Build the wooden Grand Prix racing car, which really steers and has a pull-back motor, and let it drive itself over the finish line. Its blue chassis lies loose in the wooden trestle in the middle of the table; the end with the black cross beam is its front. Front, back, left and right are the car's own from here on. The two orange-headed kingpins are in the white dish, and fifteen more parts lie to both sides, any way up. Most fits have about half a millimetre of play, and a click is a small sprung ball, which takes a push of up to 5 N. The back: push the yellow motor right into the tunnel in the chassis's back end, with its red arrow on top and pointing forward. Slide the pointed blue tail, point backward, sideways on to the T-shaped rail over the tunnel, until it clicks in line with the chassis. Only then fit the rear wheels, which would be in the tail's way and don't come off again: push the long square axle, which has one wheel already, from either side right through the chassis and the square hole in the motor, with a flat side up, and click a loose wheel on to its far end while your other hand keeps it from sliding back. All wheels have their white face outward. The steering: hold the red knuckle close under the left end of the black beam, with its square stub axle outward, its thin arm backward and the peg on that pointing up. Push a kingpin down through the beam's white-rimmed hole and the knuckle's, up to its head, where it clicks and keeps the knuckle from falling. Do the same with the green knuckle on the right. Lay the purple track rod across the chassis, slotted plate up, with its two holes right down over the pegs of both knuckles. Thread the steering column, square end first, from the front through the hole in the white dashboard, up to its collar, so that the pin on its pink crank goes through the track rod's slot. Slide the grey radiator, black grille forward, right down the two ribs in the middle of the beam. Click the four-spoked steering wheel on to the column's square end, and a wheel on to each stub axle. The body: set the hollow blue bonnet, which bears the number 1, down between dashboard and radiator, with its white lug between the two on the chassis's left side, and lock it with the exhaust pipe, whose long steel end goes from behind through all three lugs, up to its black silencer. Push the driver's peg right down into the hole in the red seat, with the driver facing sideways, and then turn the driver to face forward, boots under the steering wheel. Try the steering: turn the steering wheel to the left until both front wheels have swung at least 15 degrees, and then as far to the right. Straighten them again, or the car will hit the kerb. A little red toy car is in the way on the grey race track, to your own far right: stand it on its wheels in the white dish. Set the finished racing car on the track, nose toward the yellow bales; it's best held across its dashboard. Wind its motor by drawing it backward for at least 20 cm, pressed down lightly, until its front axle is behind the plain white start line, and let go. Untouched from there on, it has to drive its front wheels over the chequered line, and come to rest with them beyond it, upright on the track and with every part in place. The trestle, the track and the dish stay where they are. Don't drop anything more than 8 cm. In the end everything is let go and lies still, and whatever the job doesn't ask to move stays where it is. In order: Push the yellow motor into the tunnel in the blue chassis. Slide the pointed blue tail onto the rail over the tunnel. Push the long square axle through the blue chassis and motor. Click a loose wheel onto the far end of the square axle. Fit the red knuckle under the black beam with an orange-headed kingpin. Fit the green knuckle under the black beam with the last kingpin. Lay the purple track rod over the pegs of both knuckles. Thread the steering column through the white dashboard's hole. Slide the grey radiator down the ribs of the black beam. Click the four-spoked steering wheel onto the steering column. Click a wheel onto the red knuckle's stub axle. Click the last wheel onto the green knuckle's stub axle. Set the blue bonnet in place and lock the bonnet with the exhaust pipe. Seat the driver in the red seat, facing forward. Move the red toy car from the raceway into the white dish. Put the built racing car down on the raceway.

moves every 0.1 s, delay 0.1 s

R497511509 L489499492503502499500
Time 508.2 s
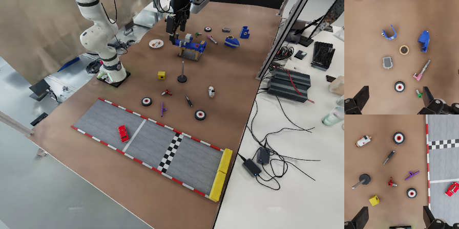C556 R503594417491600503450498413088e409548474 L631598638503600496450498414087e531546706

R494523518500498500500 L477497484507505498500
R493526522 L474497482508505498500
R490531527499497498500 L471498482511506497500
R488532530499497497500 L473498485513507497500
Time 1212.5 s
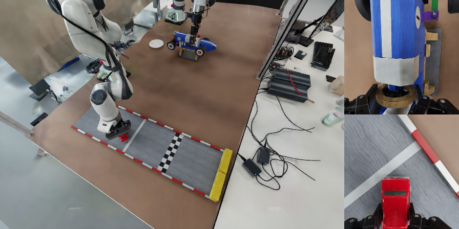C556 R421711359500600501411501454045e401561439 L539679556487593466538536585069e550562681

R514462502499497500490 L499499500500500501518
R523462507499495500490 L500499501500500501509
R530462511499493500490
R531466521499490501490 L502488505
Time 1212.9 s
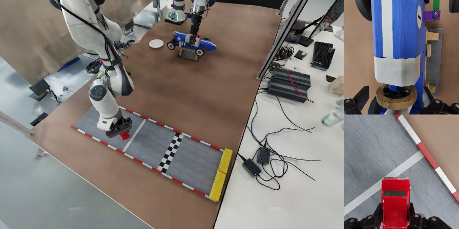C556 R427701359501600501413501451045e401558444 L539679556487593466537537585087e549562681

R528470530499488501490 L503477510
R524474538499486501490 L505466514
R513482534499489501490 L506471516
R509484538499487501490 L509471529505499496500
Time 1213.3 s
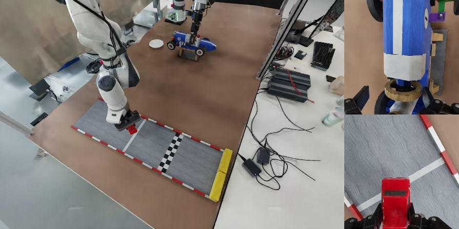C556 R437694366501600501419502441045e402554451 L539672554484591463536540584087e549560683

R507485541499484501490 L509473540509497494500
R508485544499482501490 L510471547511496493500
R510485549499480501490 L513476554514493491500
R510484552498479501490 L515483559516490490500
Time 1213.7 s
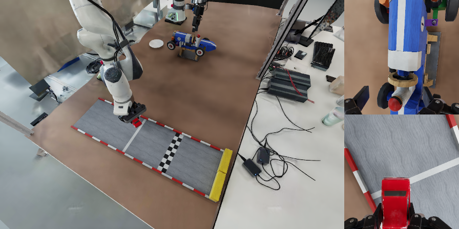C556 R442692375501600502428502430044e401551457 L541663560486593467532536588087e542555689

R508485549498480501490 L515491558516489489500
R506486550498480500490 L516496560516487490500
R505487550498480500490 L516498562516484490500
R504488547498481500490 L516500560515484490500
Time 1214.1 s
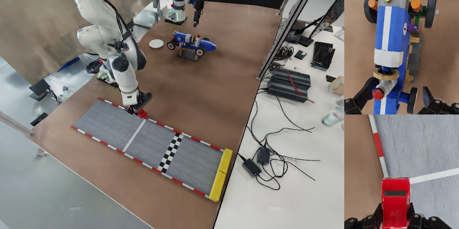C556 R447689388500600503443502418044e399548465 L544659572494597477524523594087e530549695

R505488549498481500490 L518502561514483490500
R506488550497480500490 L518503563513482490500
R505489548497481499490 L518504561512482491500
R505490549498481499490 L520504563512480492500
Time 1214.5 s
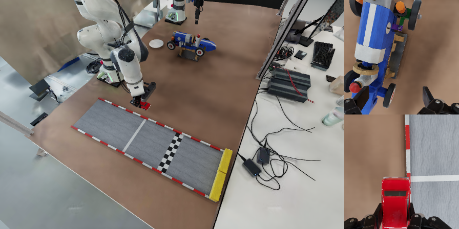C556 R450687401499600502460502409044e397546473 L547659584501599486511514598087e516546698

R504490550498480499490 L521505564511479492500
R503491546498481499490 L519505560510480493500
R503491548498481499490 L517506561509480495500
R503491550498481499490 L515506563508479496500
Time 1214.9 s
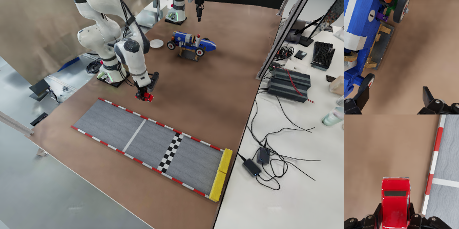C556 R453686414499600502477502403044e394545481 L552659596506600493494507600087e503546702

R502492547498482499490 L514506560507480497500
R502492548498481499490 L514507561506479498500
R502492548498480498490 L513508563505478499500
R501493545498482498490 L512508560505480500500
